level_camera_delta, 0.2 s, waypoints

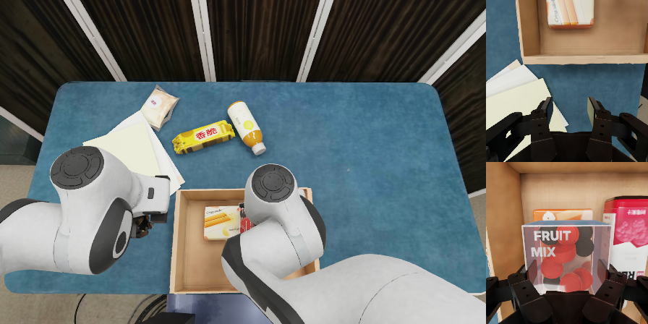R 52 764 131, 0 100 -1, 2 -1 -100, 74. L -221 692 133, 0 100 0, 1 0 -100, 44. Camera 867, 1 93 36, 100 -1 0

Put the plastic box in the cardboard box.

R500502500500500500511 L500499501500500500499
